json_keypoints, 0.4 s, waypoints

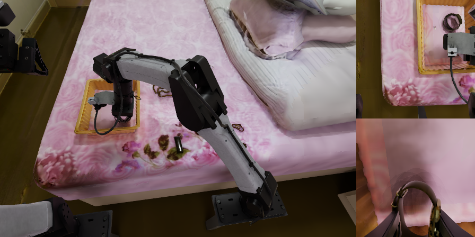R 350 121 38, 1 16 -99, 100 -4 0, 33. L 273 288 313, 46 -2 -89, -2 -100 2, 98. Camera -68 14 569, 59 -14 -80, -14 -99 7
{"right": {"points": [348.8, 102.4, 156.1, 323.0, 122.4, 37.6, 376.3, 120.3, 37.6]}, "left": {"points": [218.4, 290.4, 420.1, 272.3, 228.7, 314.5, 274.2, 346.7, 312.4]}}

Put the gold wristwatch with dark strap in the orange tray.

{"right": {"points": [350.8, 102.7, 141.4, 329.7, 124.7, 22.7, 378.7, 121.8, 23.6]}, "left": {"points": [218.3, 290.4, 420.2, 272.2, 228.6, 314.5, 274.1, 346.7, 312.4]}}
